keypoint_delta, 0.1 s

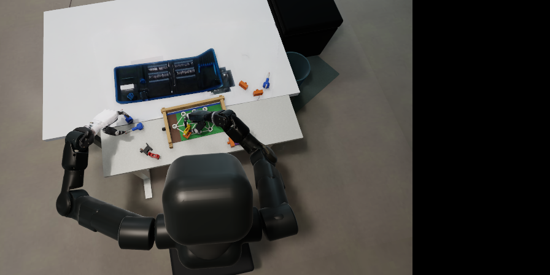R -94 1080 396, -58 63 -51, -71 -8 70, 15, tips -33 90 167, -36 131 177, -33 94 115, -52 95 113, -70 99 108. L -365 1001 389, 52 85 1, 23 -15 96, 62, tips 3 80 166, 5 159 179, 14 99 112, 32 102 111, 50 107 111. Camera 1151, -1 95 31, 100 1 0

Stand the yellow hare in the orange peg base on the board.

R498500500491499508512502487 L500500500501499506498501494t500501500i500500500
